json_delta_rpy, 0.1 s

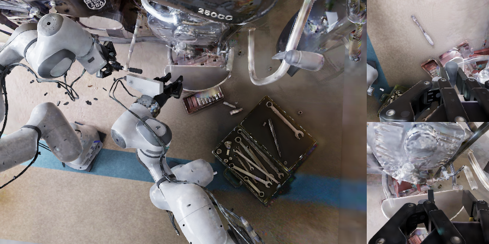R 354 -86 395, 84 -18 -50, 2 -93 36, 47. L 306 130 410, 10 -26 -96, 99 16 6, 19. Camera 76 -234 1447, 13 5 -99, 38 -93 0

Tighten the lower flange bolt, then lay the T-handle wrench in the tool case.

{"right": {"position": {"x": -2.1, "y": 8.1, "z": 0.2}, "rotation": {"roll": -3.4, "pitch": -1.0, "yaw": 2.4}}, "left": {"position": {"x": -0.1, "y": -0.5, "z": -0.6}, "rotation": {"roll": -0.1, "pitch": 0.0, "yaw": 0.2}, "grip": 0.00}}
